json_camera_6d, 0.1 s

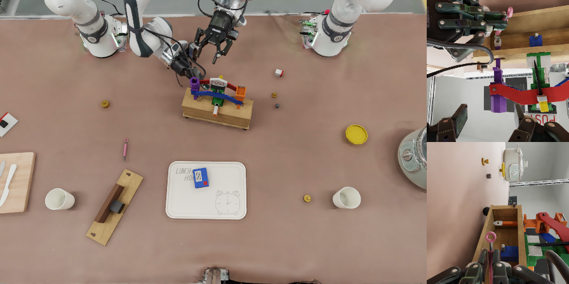R -31 -230 1122, 74 67 -9, 10 -23 -97, 8. L -28 -311 996, -39 92 2, 91 39 -14, 60. Camera 1050, -2 -33 -94
{"right": {"position": [-0.031, -0.230, 1.122], "rotation": [0.668, -0.707, 0.234, 0.096, -0.229, -0.969], "gripper": 0.008}, "left": {"position": [-0.028, -0.311, 0.996], "rotation": [0.141, 0.039, 0.989, 0.908, 0.393, -0.145], "gripper": 0.060}}

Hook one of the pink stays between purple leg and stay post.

{"right": {"position": [-0.032, -0.232, 1.118], "rotation": [0.671, -0.705, 0.230, 0.094, -0.226, -0.969], "gripper": 0.000}, "left": {"position": [-0.027, -0.312, 0.995], "rotation": [0.140, 0.039, 0.989, 0.907, 0.395, -0.144], "gripper": 0.060}}
